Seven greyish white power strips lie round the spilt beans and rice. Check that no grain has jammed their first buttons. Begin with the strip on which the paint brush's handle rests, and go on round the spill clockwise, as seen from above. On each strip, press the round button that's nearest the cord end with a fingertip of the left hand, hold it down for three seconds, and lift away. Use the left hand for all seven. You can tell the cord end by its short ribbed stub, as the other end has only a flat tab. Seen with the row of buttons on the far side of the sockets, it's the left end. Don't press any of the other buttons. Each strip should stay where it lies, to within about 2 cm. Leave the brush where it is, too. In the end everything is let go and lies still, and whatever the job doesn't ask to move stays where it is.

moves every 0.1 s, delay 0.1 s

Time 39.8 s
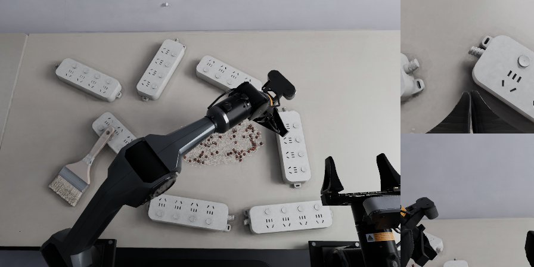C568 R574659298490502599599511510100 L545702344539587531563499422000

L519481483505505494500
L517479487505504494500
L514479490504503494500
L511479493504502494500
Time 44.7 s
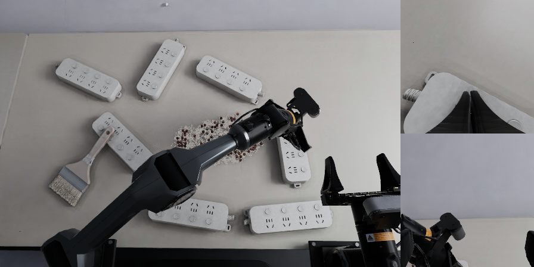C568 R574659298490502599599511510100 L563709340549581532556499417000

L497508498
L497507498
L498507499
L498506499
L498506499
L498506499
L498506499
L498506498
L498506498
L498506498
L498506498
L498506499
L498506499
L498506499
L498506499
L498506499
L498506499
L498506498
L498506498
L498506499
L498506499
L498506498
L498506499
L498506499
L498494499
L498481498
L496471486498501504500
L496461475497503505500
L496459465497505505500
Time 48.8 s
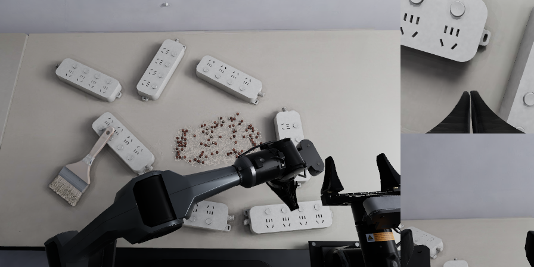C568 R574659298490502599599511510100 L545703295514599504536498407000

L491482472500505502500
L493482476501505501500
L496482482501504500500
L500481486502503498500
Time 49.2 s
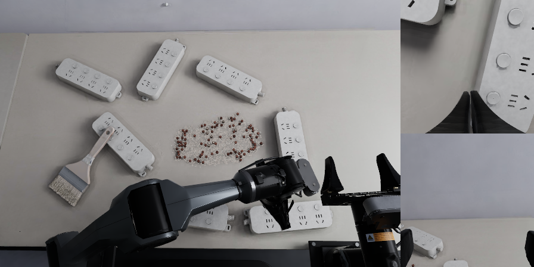C568 R574659298490502599599511510100 L538705285504600500531499405000

L502481489502503497500
L504481492502502496500
L505481493503502496500
L505481494503502496500
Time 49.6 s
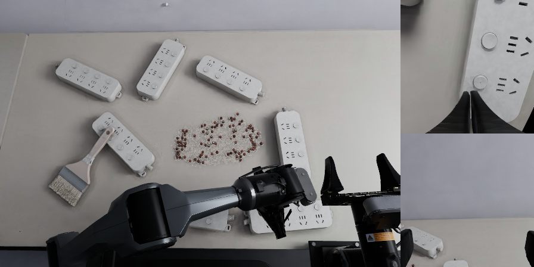C568 R574659298490502599599511510100 L536706281501600499529499404000

L505482494503502495500
L505482495503501495500
L506482497503501495500
L510480499503501494500
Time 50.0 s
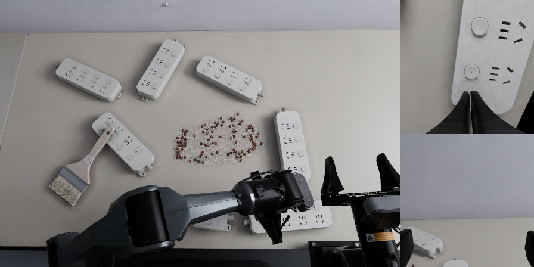C568 R574659298490502599599511510100 L534706279498600498528499404000

L511480501503501493500
L511480502503500493500
L511480503503500493500
L511480503503500493500
L511480503503500493500
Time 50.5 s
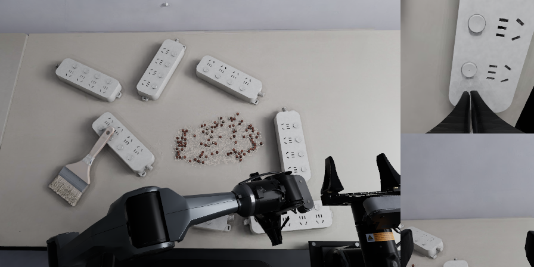C568 R574659298490502599599511510100 L534705279499600498527499404000

L510483502503500494500
L508489502502500495500
L506494501502500497500
L504497501
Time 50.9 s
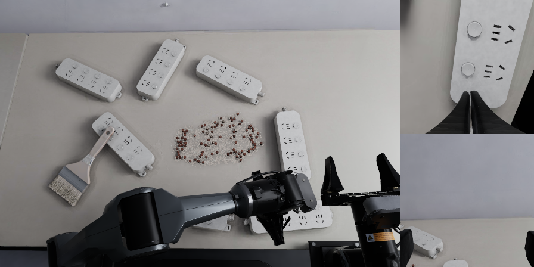C568 R574659298490502599599511510100 L536702279502600500527499404000

L503499501
L502499501
hold
hold
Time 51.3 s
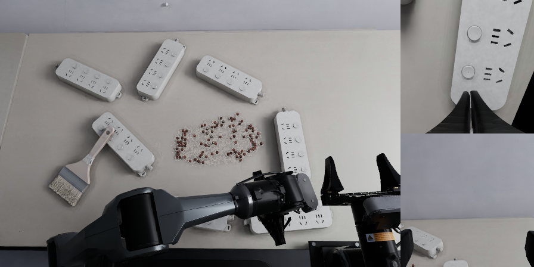C568 R574659298490502599599511510100 L536701279503600501527500404000

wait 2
L505506502
L510512504
L510517504
L506521503
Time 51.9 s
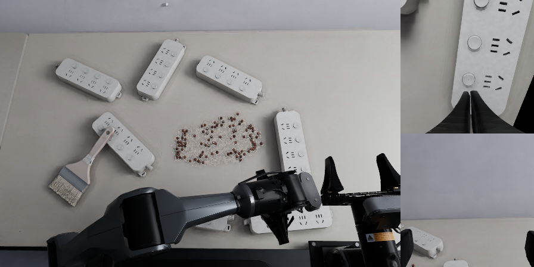C568 R574659298490502599599511510100 L539702280505600501527500404000

L502521502
L501518502
L500513502
L499512501
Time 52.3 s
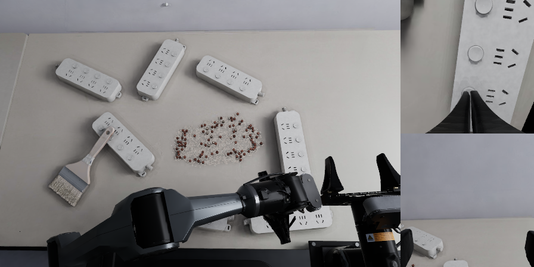C568 R574659298490502599599511510100 L540707280504600501527500404000

L498513501
L498514501
L495515501499500503500
L493517500499500504500
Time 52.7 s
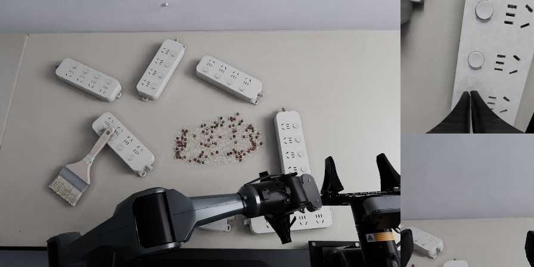C568 R574659298490502599599511510100 L541708280505600501527500404000

L493515500499500504500
L493513500499500504500
L494511500499500503500
L494509500499500503500
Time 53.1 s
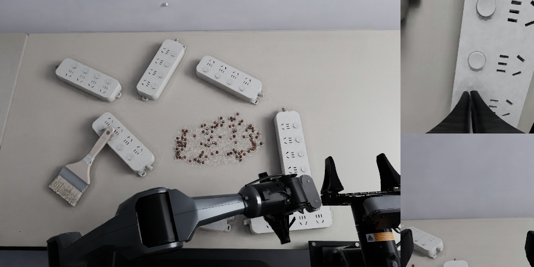C568 R574659298490502599599511510100 L541710280504600501527500404000

L494509500499500503500
L494509500499500503500
L494508500
L495508500
L496506500
L496505499
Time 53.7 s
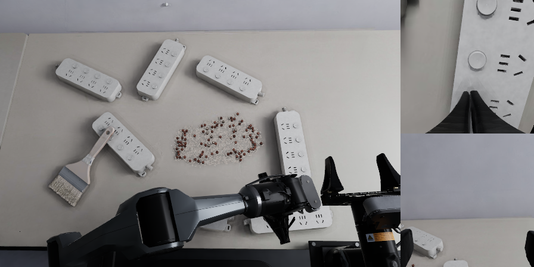C568 R574659298490502599599511510100 L541710280504600501527500404000

L496505499
L496505499
L496505499
L496506499
L496505499
L496505499
L496505499
L496505499
L496505499
L496505499
L497505499
L496505499
L496505499
L497505499
L496505499
L496505499
L497505499
L497505499
L496505499
L496505499
L496505499
L497505499
L497505499
L497505499
L496505499
L496505499
L497492499
L497480499
L487468498
L479458497500500499500
L470461495
L465468494501499497500
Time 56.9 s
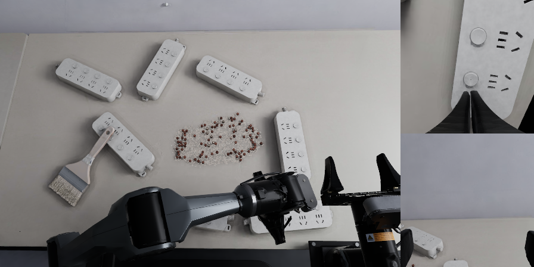C568 R574659298490502599599511510100 L531702279500600500528500404000

L466477494501499497500
L467485495501498496500
L467490495501498496500
L468492495501498496500
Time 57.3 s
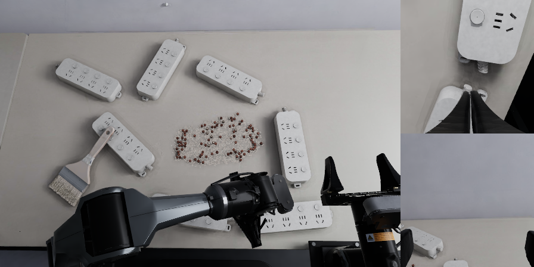C568 R574659298490502599599511510100 L518699277499600500529500404000

L470495494501499497500
L474496495501499497500
L479497496501499497500
L484497497501499496500
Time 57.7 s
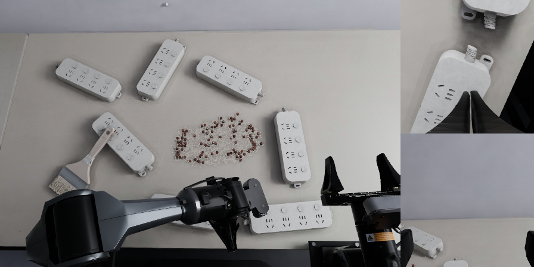C568 R574659298490502599599511510100 L507701274497600499531500405000

L489496498501499496500
L493496499501499496500
L496495499501500497500
L497495500501500497500
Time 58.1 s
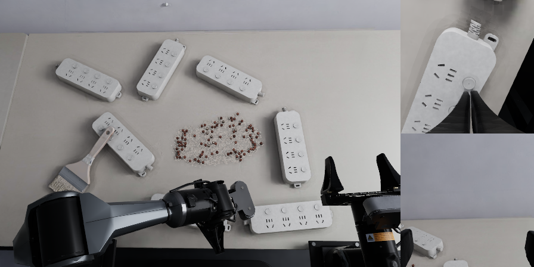C568 R574659298490502599599511510100 L501702273497600499532500405000

L498495500501500497500
L498496500501499496500
L498496500501499496500
L500495500501500496500
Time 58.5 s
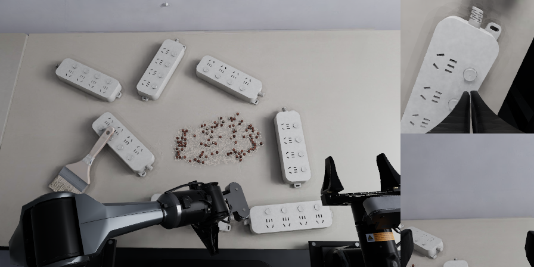C568 R574659298490502599599511510100 L498703273497600499532500405000

L503494501501500497500
L505493501501500497500
L506492502501500496500
L506492501501500496500
L506492501501500496500
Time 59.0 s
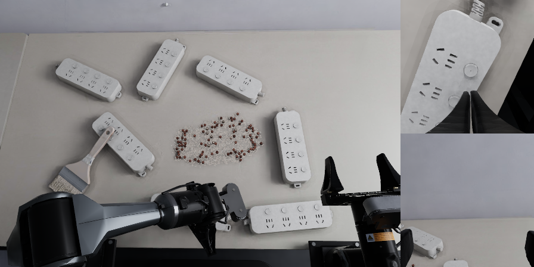C568 R574659298490502599599511510100 L498703273497600499532500405000

L505494501
L503496501
L502498501
L502499500
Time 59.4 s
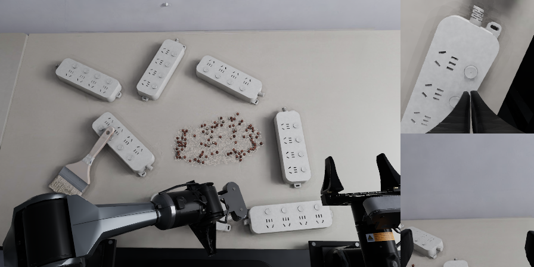C568 R574659298490502599599511510100 L499702273499600500532500405000

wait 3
L505505501
L509510503
L511514503
L509517502
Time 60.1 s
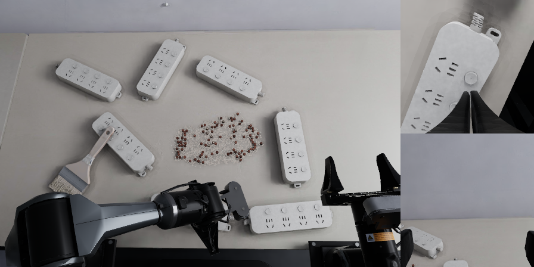C568 R574659298490502599599511510100 L501704274500600500532500405000

L505512501
L503511501
L502511500
L502512500
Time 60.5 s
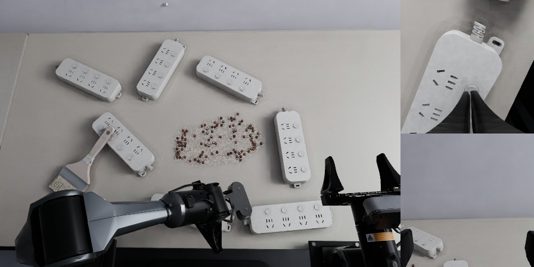C568 R574659298490502599599511510100 L502707274501600500532500405000

L500512500
L499511499
L497512498499500503500
L494513498499500504500
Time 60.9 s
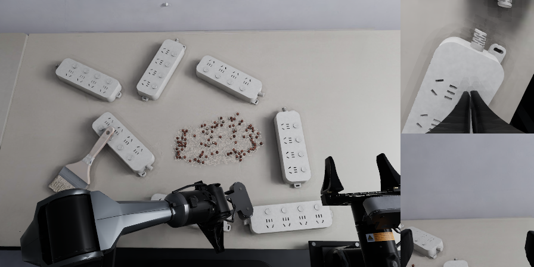C568 R574659298490502599599511510100 L503709275501600501532500405000

L494511497499500504500
L495508498499500503500
L495506498
L495506498
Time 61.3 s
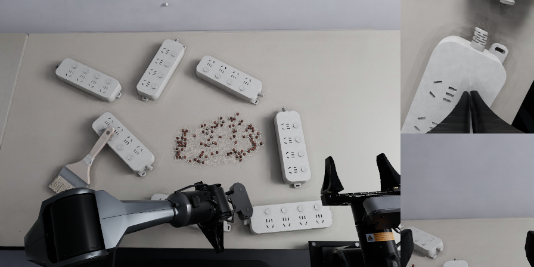C568 R574659298490502599599511510100 L503710275500600500532500405000

L495506498
L495506498
L496506498
L496504498
L496504498
L496504498
L496504498
L496504499
L497504499
L497504499
L497504499
L497504499
L497504499
L497504498
L497504499
L497504499
L497504499
L497504499
L497504499
L497504499
L497504499
L497504498
L497504498
L497504499
L497504499
L497504499
L497504499
L497504499
L497504499
L497504499
L497504499
L497504498
L497491499
L497479499
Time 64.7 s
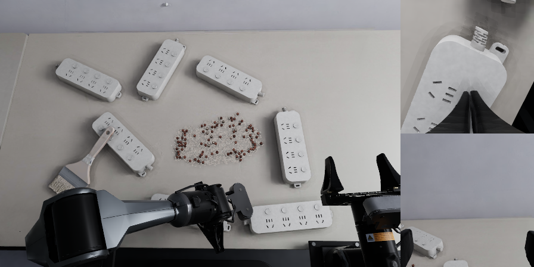C568 R574659298490502599599511510100 L503710274500600500532500405000

L493467497500500501540
L490457496500500500540
L482451494500500498540
L474449491501500498540
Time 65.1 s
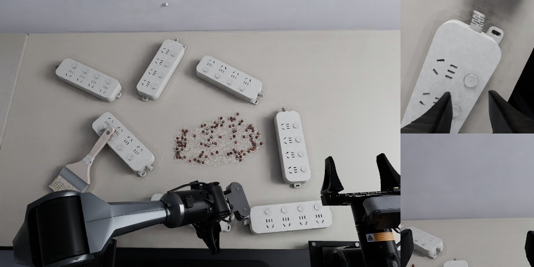C568 R574659298490502599599511510100 L499701273497600499532500405045

L472457490501500498540
L473467491500500500538
L480476493500500500522
L484481495500500500508
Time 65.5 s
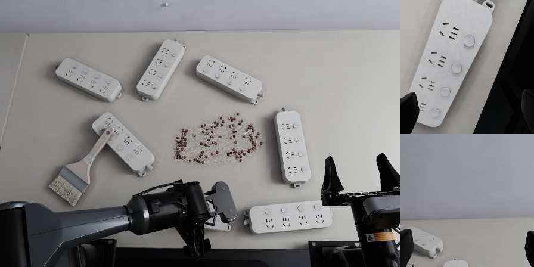C568 R574659298490502599599511510100 L491690270498600499532500405098

L491487497
L495491498
L498493499
L498493499
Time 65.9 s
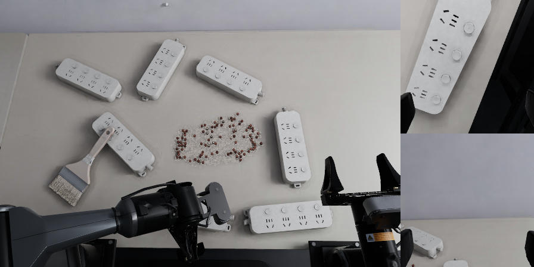C568 R574659298490502599599511510100 L489688270498600499532500405099

L499493500
L499493500
L499495500
L500497500
L501498500
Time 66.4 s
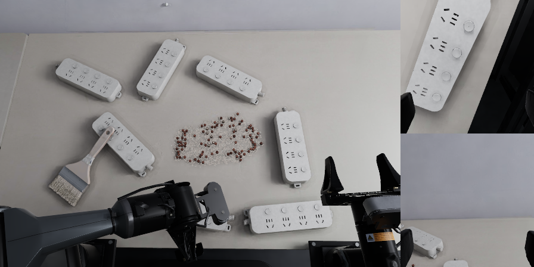C568 R574659298490502599599511510100 L488687270498600499532500405099

hold
hold
hold
hold
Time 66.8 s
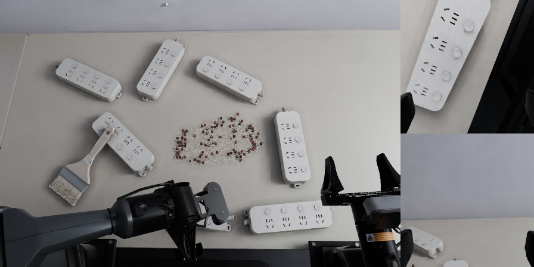C568 R574659298490502599599511510100 L488687270498600499532500405099

hold
hold
hold
hold
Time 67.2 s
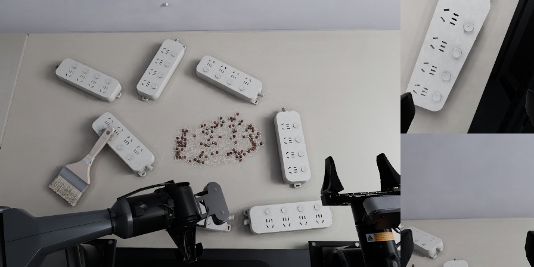C568 R574659298490502599599511510100 L488687270498600499532500405099

hold
hold
hold
hold
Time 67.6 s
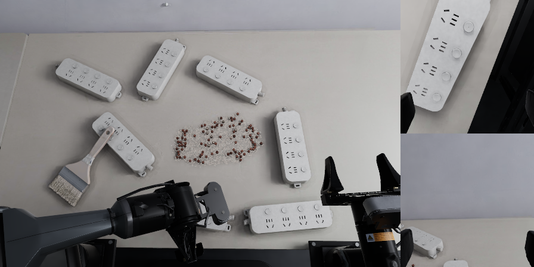C568 R574659298490502599599511510100 L488687270498600499532500405099

done
